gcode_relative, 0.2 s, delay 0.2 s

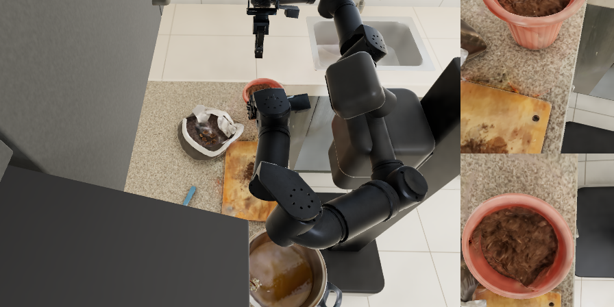R 300 -385 259, 1 32 -95, 1 95 32, 37. L 296 -86 220, 0 -38 -92, -20 91 -37, 41. Camera 383 551 1054, 1 -53 -85, -100 -2 0

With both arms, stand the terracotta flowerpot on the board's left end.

T1 G91 G1 X-8.8 Y0.8 Z-33.1 A0.0 B0.2 C0.0 S37.5
T2 G91 G1 X-11.2 Y-40.6 Z-17.4 A0.1 B-1.6 C-3.7 S40.1
